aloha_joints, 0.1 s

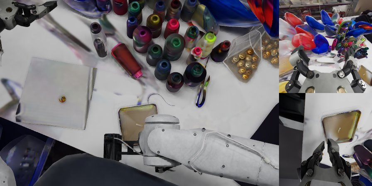R joints -6 -66 -20 -114 -29 -12 68, 238 -16 57, -2 11 -99, 94 35 2, 9. L joints 83 -85 -122 -126 50 -31 -62, 462 336 321, 93 -28 -25, -28 -96 3, 120. Camera 199 -6 1025, 16 6 -98, 34 -94 0
[1.455, -1.478, -2.126, -2.203, 0.875, -0.549, -1.082, 1.00, -0.105, -1.160, -0.357, -1.984, -0.500, -0.209, 1.193, 0.07]

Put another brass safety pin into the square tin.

[1.455, -1.478, -2.126, -2.203, 0.875, -0.549, -1.082, 1.00, -0.054, -0.976, -0.442, -2.126, -0.588, -0.306, 1.190, 0.06]
